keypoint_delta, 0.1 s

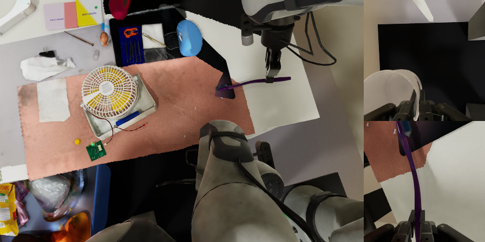R 261 710 264, 12 83 -55, 15 53 83, 11. L 151 852 32, -6 98 20, 24 21 -95, 7. Camera 756, 0 98 18, 100 0 0

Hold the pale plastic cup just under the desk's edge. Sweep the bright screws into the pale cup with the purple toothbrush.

R501496497499506508496495490 L504501502498499510501501498
